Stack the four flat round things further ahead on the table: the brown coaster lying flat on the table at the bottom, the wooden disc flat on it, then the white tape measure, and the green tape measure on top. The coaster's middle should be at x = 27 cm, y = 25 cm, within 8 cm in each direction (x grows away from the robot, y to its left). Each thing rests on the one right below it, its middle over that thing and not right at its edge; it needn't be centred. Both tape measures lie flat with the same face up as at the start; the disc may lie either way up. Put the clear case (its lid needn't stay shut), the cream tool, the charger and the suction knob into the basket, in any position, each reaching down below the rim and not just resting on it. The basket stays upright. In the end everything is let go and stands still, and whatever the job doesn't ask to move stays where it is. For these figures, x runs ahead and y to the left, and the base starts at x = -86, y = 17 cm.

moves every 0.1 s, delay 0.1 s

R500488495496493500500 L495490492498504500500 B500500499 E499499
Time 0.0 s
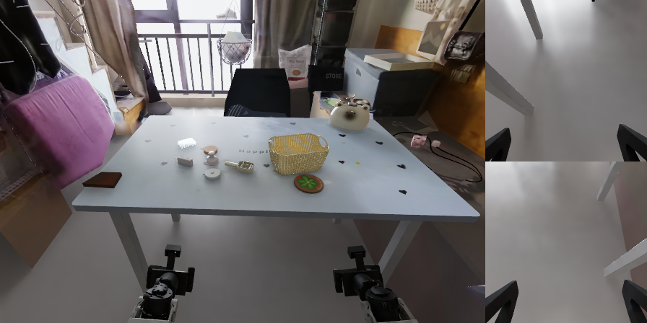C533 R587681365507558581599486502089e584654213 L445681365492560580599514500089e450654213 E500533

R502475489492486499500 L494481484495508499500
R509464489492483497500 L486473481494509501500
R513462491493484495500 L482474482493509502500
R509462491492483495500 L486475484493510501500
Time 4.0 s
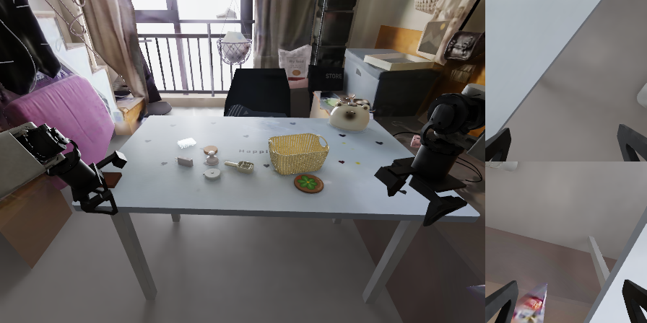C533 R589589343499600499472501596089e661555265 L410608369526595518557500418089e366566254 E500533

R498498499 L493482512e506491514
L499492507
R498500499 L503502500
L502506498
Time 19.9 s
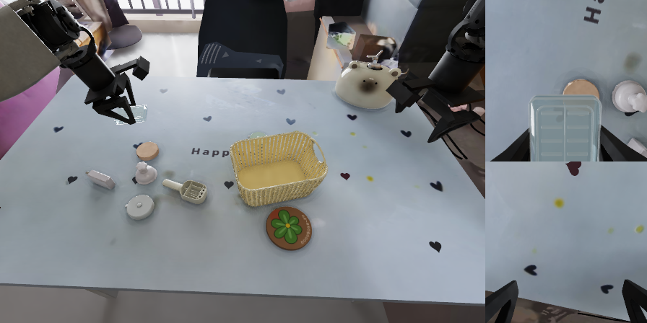C552 R592586340499600500472500596089e664552262 L440596359529596504513500401052e374560262 E500551

L529490491500513500490e505490510
L531492490501513500490e506489511
L534489490501515499490
L529488492501513499490
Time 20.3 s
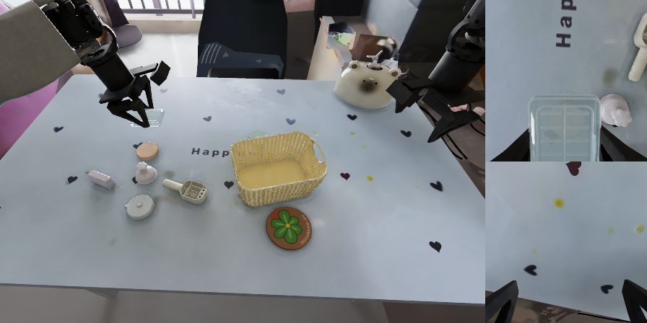C552 R592586340499600500472500596089e664552262 L451594355529596498494500400052e377558267 E500551

L531493491500513500490
L534497488500514500490
L529498490501512499490e507491511
L530499489500513500490e509489513
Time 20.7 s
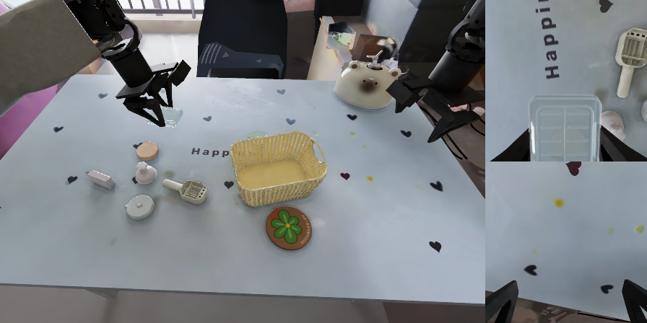C552 R592586340499600500472500596089e664552262 L464593351529596493476500403052e380557272 E500551

L532496489500515500490
L528493493501512500490
L531496491501513500490
L533499488500515500490
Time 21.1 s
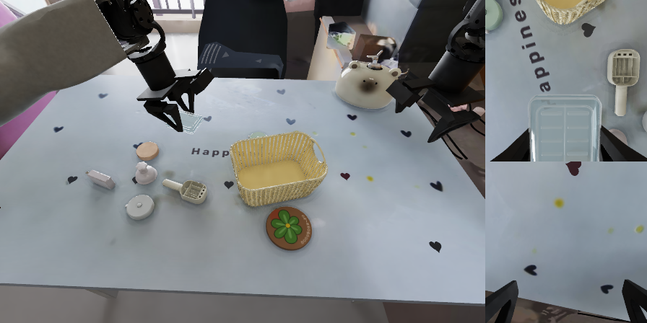C552 R592586340499600500472500596089e664552262 L474592347527596488460500408052e385554277 E500551

L528500490500513500490e512487514
L531500489500513500490e513484515
L533495489501515499490
L529492492501513499490
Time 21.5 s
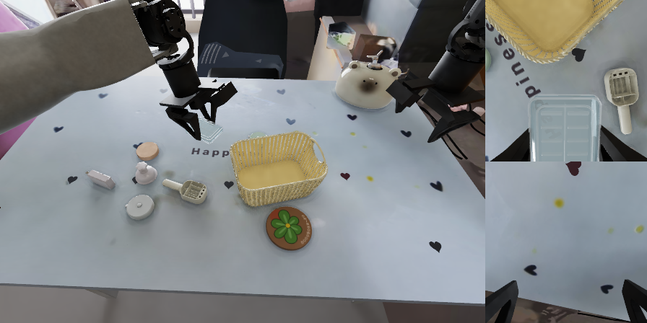C552 R592586340499600500472500596089e664552262 L485593343524596483443500418052e390552283 E500551

L531496489500513500490
L534500487500515500490e520487518
L529500489500513500490e517485515
L530496490501513500490
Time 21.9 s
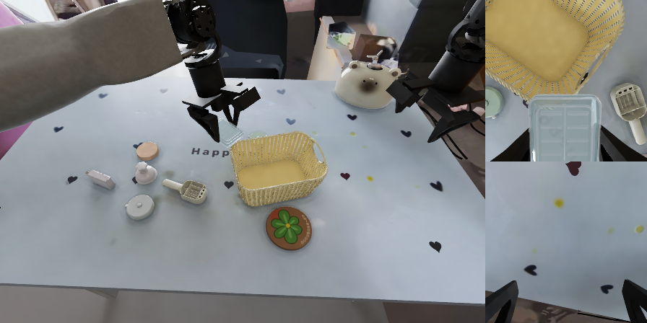C552 R592586340499600500472500596089e664552262 L497594338520596478429499429052e397549290 E500551

L534493490501514499490
L528497490500512500490
L530500489499513500490
L533500487499515500490e526490517
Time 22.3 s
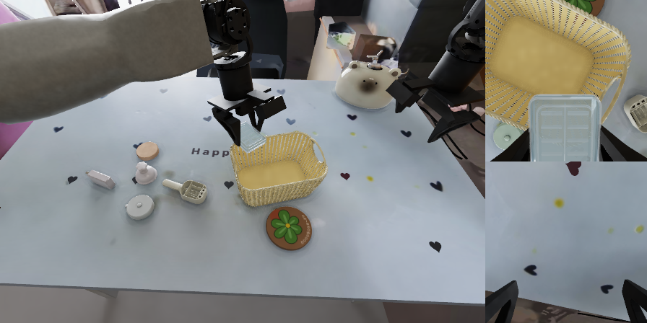C552 R592586340499600500472500596089e664552262 L508592335516596476418500443052e405547296 E500551

L528501490500512500490e522488514
L529504491501512500490
L531508490500514499490
L528511491500512500490
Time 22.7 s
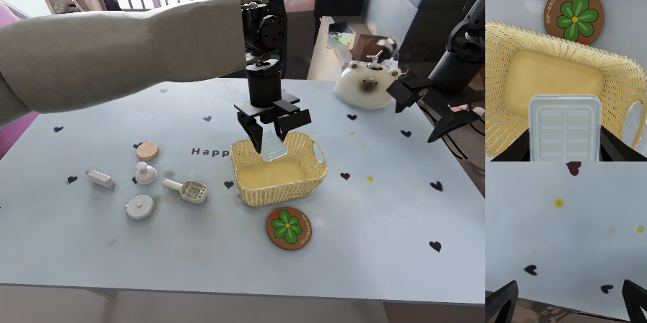C552 R592586340499600500472500596089e664552262 L519593331512596474409500459052e414545301 E500551

L521522492500509500490
L515532493499507500490
L511539495498505501490
L506540497
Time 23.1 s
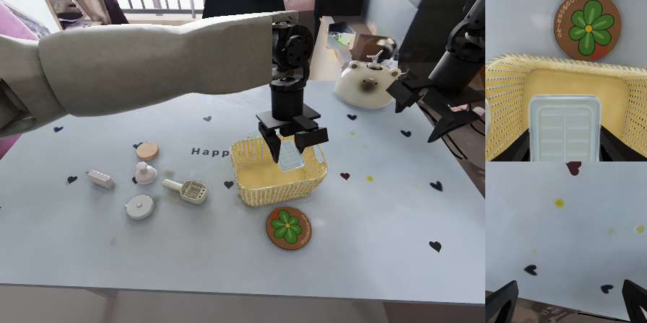C552 R592586340499600500472500596089e664552262 L527603328509596473405500469052e420549304 E500551

L503538498
L501539498
L499524499
L500515499e500519498
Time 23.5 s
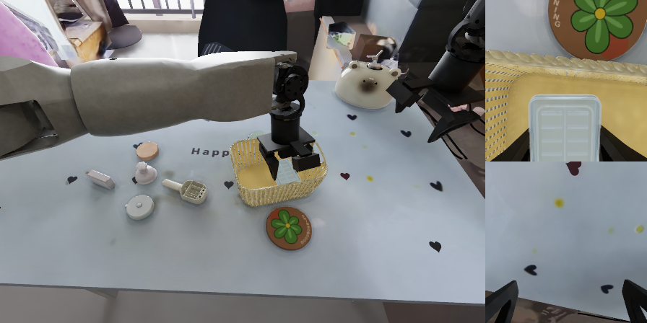C552 R592586340499600500472500596089e664552262 L527617328508596472405500470052e422556305 E500551

L500514500e500520498
L501512500
L498512498
L499506499500500500515
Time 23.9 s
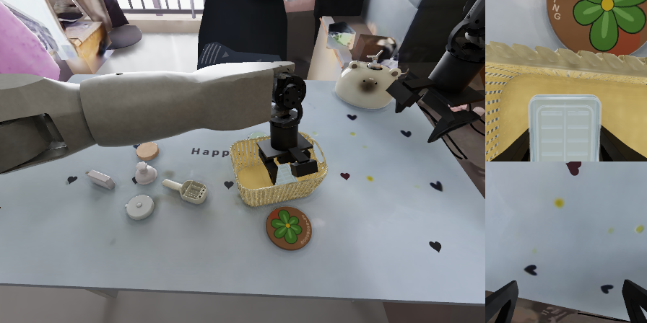C552 R592586340499600500472500596089e664552262 L527621328508596472405499470052e422560304 E500551

L500502500500500499515
L500500500500500500513
hold
hold
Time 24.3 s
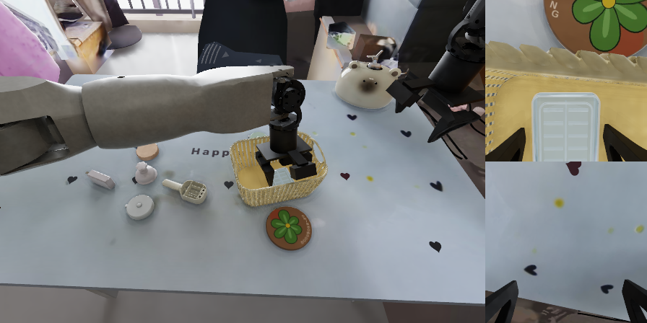C552 R592586340499600500472500596089e664552262 L527621328509596472405500470065e422560304 E500551

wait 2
L500495500
L500489500
L500469500
L501450501
L502439503
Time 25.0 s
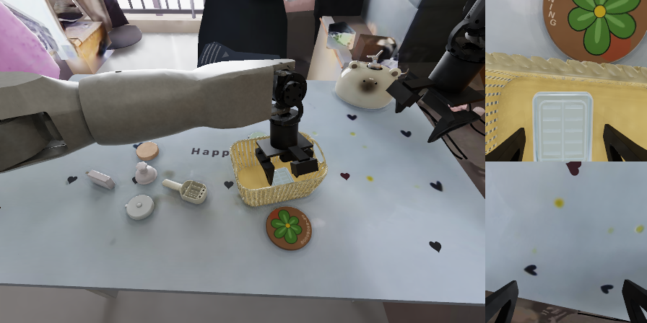C552 R592586340499600500472500596089e664552262 L528612327508595471405499470065e422557305 E500551

L500440503
L499467501
L500490501
L499504499e499496500
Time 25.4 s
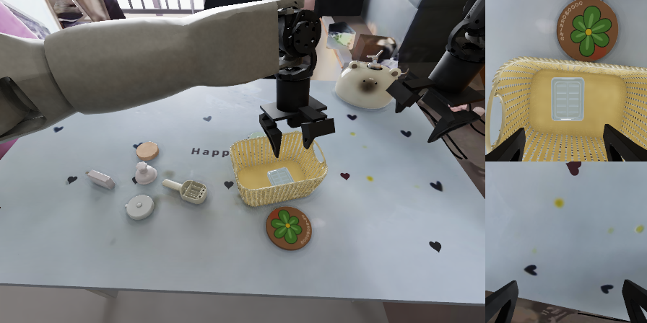C552 R592586340499600500472500596089e664552262 L528594329509596473405501470065e422548305 E500551

L499505498e499497499
hold
L500497500
L500497500
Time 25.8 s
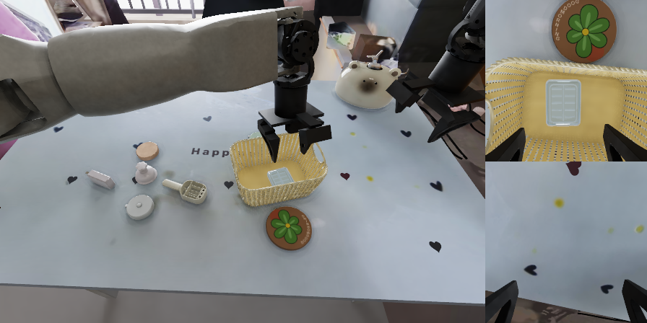C552 R592586340499600500472500596089e664552262 L527597328508596472405499470065e421548305 E500551

hold
hold
L486497497501493500500
L472493495502485500500
L474494498502489501500
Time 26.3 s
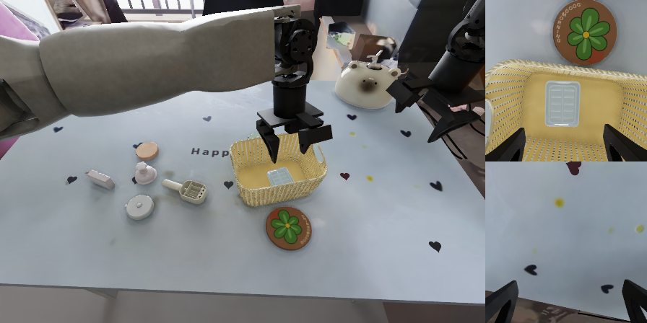C552 R592586340499600500472500596089e664552262 L524596326511596474408500462065e417547303 E500551

L472495500502489501500
L471495496503485501500e469489481
L479497495502490501500e477490486
L473495499502489501500
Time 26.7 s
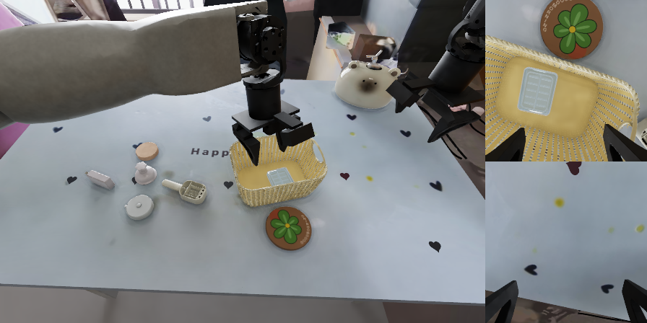C552 R592586340499600500472500596089e664552262 L512594325513597479415500447065e405545296 E500551

L470496497502484501500
L463499494502482502505
L459499496503481502505
L461505496503481502500
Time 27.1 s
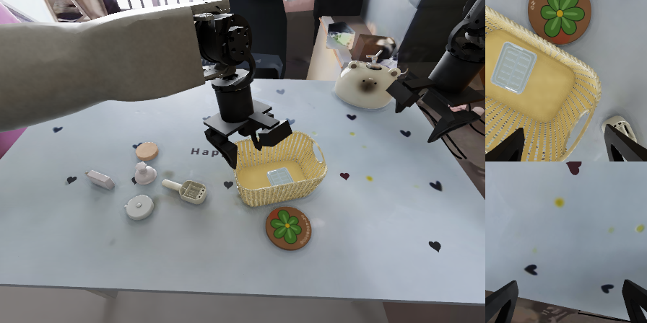C552 R592586340499600500472500596089e664552262 L501593324516598485430500428069e394544287 E500551

L462509494502482502500
L476507497501489502500
L477509497501490502500e484513482
L475513496501488502500e482516480
